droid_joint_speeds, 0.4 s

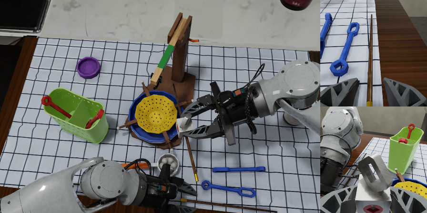R joints -17 -30 -5 -97 57 -8 61, 336 -57 173, -24 87 -43, 97 26 -1, 34. L joints 79 -45 -28 -116 -12 20 -32, 188 -87 19, -4 -83 -55, -100 5 0, 30. Camera 88 -12 806, 42 3 -91, 8 -100 0

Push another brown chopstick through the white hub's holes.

[0.00, 0.00, 0.00, 0.00, 0.00, 0.00, 0.00, 1.00, 0.00, -0.06, 0.03, 0.05, 0.03, 0.01, 0.01, 0.62]
